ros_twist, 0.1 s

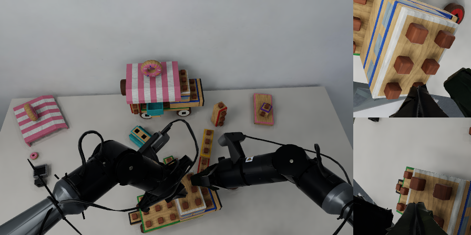R 225 -43 198, 13 75 -65, 38 -64 -66, 0. L 199 -5 199, 2 -50 -87, 54 -72 43, 0. Camera 14 15 800, 54 -3 -84, -5 -100 0

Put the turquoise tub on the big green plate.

right_twist: {linear: {x: 0.000, y: 0.000, z: 0.000}, angular: {x: 0.00, y: 0.00, z: 0.00}}
right_gripper: {position: 0.000}
left_twist: {linear: {x: 0.000, y: 0.000, z: 0.000}, angular: {x: 0.00, y: 0.00, z: 0.00}}
left_gripper: {position: 0.000}
